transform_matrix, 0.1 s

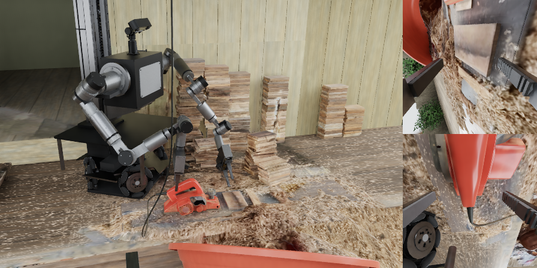R 300 -200 140, -11 -6 -99, 45 -89 0, 92. L 495 49 68, 47 -67 -58, -33 47 -82, 74. Camera 942 -1615 951, -32 88 -34, 94 34 0
right matrix: 0.884 0.454 -0.110 0.300 0.450 -0.891 -0.055 -0.200 -0.123 -0.001 -0.992 0.140; gripper: 0.092
left matrix: -0.819 -0.333 0.467 0.495 -0.573 0.473 -0.669 0.049 0.002 -0.815 -0.579 0.068; gripper: 0.074

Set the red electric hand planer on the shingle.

left matrix: -0.824 -0.329 0.461 0.492 -0.567 0.476 -0.672 0.052 0.002 -0.816 -0.579 0.084; gripper: 0.052
